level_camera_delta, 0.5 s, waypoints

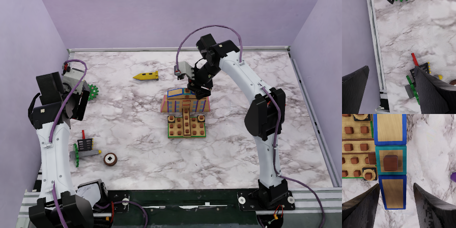R 110 815 569, -47 88 -3, -2 2 100, 48. L -350 722 440, -18 71 68, 93 34 -10, 65. Camera 944, 0 87 50, 100 0 0

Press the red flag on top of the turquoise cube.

R518454499503503495517 L500500500500500500501
